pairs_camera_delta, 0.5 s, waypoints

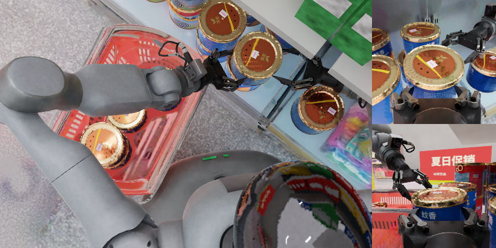R 263 -176 1175, -95 -30 11, 32 -94 15, 83. L 151 -167 1175, 72 -28 64, 46 88 -14, 82. Camera 1327, 0 -16 -99

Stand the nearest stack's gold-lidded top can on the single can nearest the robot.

R: position x=-5 y=+5 z=+6 rotation rx=-0.2 ry=-0.3 rz=-0.9 grip=-4 | L: position x=+8 y=+4 z=+0 rotation rx=-0.1 ry=+1.2 rz=+0.8 grip=-3
